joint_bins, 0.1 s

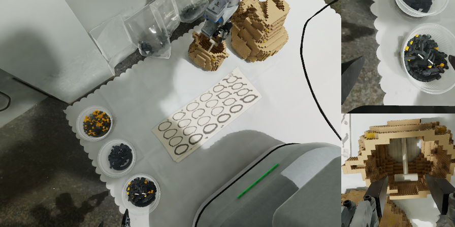R joints -4 54 -58 66 -12 -19 -64, 509 -247 139, 1 -5 -100, 97 25 0, 50. L joints 78 -5 34 -91 -88 -21 14, 201 425 122, 50 -33 -80, -14 -94 30, 101. Camera 244 164 790, 18 -13 -97, -60 -80 0

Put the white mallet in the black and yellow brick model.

131 123 131 131 133 133 124 228 128 128 128 128 128 128 128 255
